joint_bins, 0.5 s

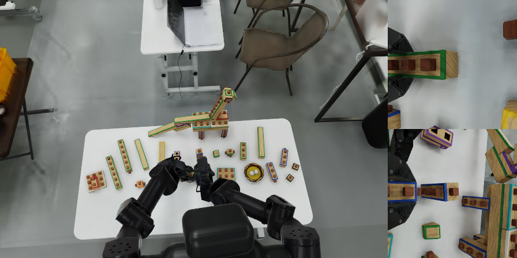R joints -30 -15 72 -70 -65 8 -48, 489 -18 65, 69 2 -72, 6 -100 3, 31. L joints -34 8 -45 -44 159 -11 52, 453 31 17, 4 -49 -87, 100 9 0, 31. Camera 7 38 1464, 45 -2 -89, -7 -100 -1

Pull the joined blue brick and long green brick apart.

132 127 129 133 131 119 139 0 127 128 129 128 129 130 128 0
